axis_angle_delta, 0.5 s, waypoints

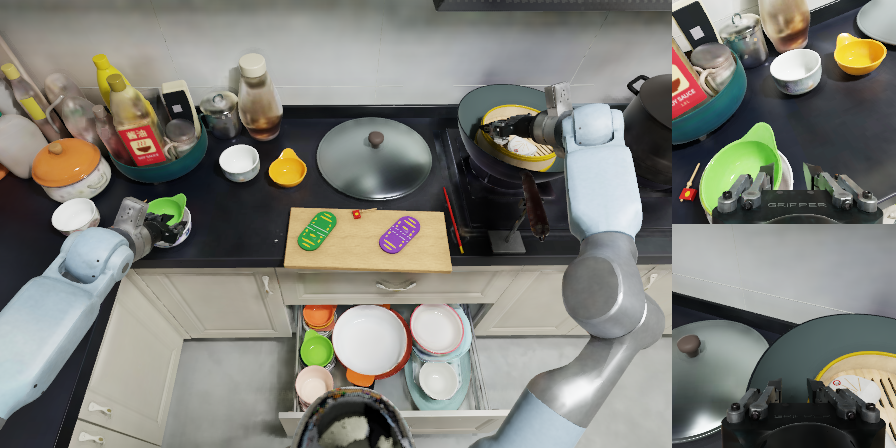R 798 -366 199, 73 33 -60, 41 -91 -1, 28. L 561 390 116, 74 -7 -67, -32 -91 -25, 32. Camera 2 18 891, 58 0 -82, 0 -100 0

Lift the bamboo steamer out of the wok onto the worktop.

right position: -0.2 -2.8 -0.5; rotation: -0.41 0.79 0.46 1.7; gripper: 2.7
left position: -1.9 1.9 0.4; rotation: 0.74 0.00 -0.67 4.0; gripper: 3.4
